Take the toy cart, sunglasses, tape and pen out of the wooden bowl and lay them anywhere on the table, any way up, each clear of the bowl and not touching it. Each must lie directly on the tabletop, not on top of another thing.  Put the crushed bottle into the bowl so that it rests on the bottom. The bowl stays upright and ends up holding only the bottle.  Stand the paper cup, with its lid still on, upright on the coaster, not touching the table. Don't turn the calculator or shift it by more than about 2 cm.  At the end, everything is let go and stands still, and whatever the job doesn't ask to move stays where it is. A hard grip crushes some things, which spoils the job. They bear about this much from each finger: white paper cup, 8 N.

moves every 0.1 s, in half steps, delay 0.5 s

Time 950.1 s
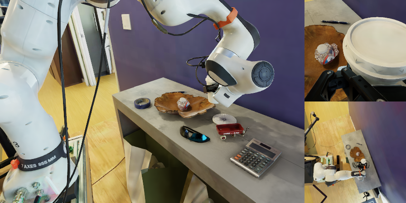C528 R566591437494550586600500507070e474487371

R511550511
R508538515
R508530515
R509524513
R511516511
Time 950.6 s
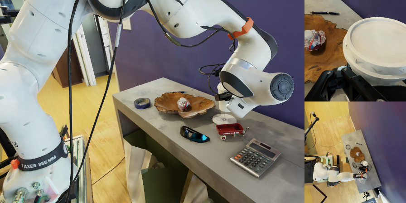C528 R574601430495551586600502504070e480495369

R513512512503504497500
R513508512504504495500
R513510512504504495500
R513512512504504495500
R513514512504506495500
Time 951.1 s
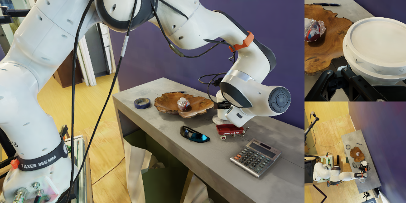C528 R573608430493551586600503506070e483501369

R515510512504506495500
R518504511504506495500
R518498511504506495500
R520496510504506495500
R518496509504506495500
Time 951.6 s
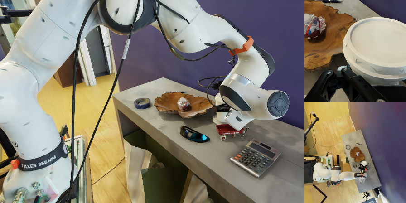C528 R572611431493551586600503507070e484502369

R518496509504506495500
R514496508503504497500
R509498507
R505498504
hold
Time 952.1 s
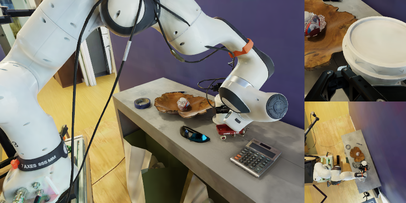C528 R572612431493551586600502506070e484503370

hold
hold
hold
R498500499500500500519
R498500499500500500519
